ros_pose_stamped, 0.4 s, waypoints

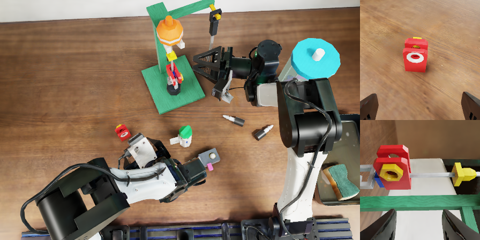R 444 -51 176, 16 99 1, 1 -1 100, 43. L 235 123 70, 72 49 -50, 59 -81 4, 77. Camera -1 5 890, 36 0 -93, -4 -100 -1
right_pose: {position: {x: 0.4437, y: -0.0514, z: 0.1756}, orientation: {x: 0.061, y: 0.701, z: 0.708, w: 0.054}}
right_gripper: {position: 0.0427}
left_pose: {position: {x: 0.2351, y: 0.1231, z: 0.0699}, orientation: {x: -0.819, y: -0.276, z: -0.483, w: 0.137}}
left_gripper: {position: 0.0773}

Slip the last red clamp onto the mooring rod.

right_pose: {position: {x: 0.4431, y: -0.0510, z: 0.1753}, orientation: {x: 0.064, y: 0.700, z: 0.709, w: 0.051}}
right_gripper: {position: 0.0416}
left_pose: {position: {x: 0.2395, y: 0.1404, z: 0.0653}, orientation: {x: -0.762, y: -0.213, z: -0.589, w: 0.165}}
left_gripper: {position: 0.0783}
